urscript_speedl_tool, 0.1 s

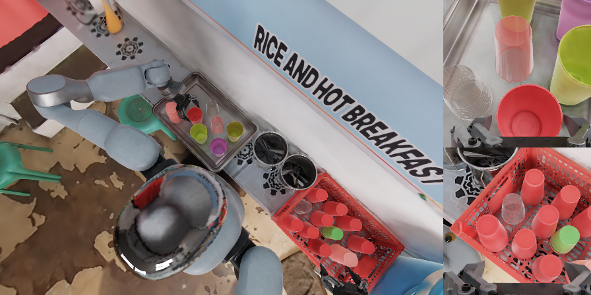R 368 810 -220, 7 91 40, 98 1 -17, 92. L -138 1043 405, 41 88 -22, -46 -1 -89, 85. Camera 1142, -1 98 22, 100 1 0

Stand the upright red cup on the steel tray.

speedl(in_tool([0.000, 0.000, 0.000, 0.00, 0.00, 0.00]), a=5) # right
rq_move(24) # right
speedl(in_tool([0.042, -0.003, -0.159, -0.02, 0.04, 0.00]), a=5) # left
rq_move(42) # left
